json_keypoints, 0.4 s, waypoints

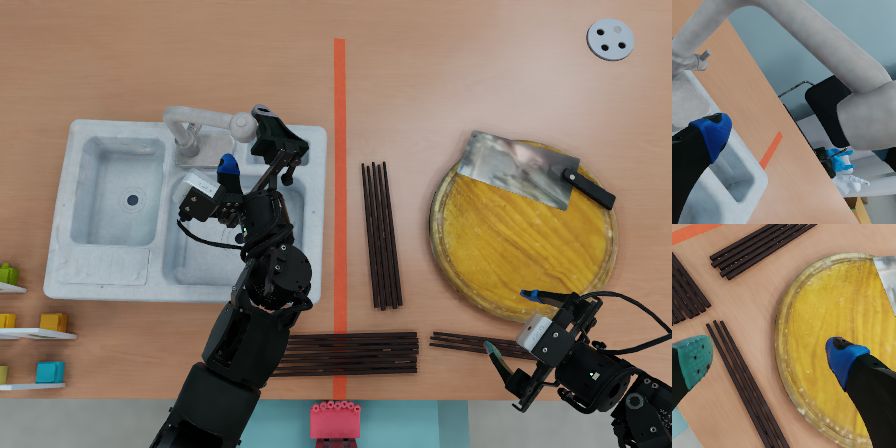R 194 -231 133, 55 52 -66, 78 -60 18, 75. L 421 112 222, 94 26 -21, 32 -53 79, 92. Camera 150 1 869, 24 -1 -97, -1 -100 0
{"right": {"points": [127.9, -293.5, 211.7, 156.5, -202.8, 124.3, 230.8, -259.9, 141.4]}, "left": {"points": [307.7, 81.0, 247.0, 438.8, 82.0, 266.6, 403.3, 141.5, 178.0]}}

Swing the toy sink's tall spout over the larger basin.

{"right": {"points": [132.7, -340.6, 179.8, 140.1, -271.8, 76.6, 199.8, -293.0, 86.7]}, "left": {"points": [270.2, 117.8, 252.3, 401.2, 104.4, 267.5, 369.6, 172.7, 184.0]}}
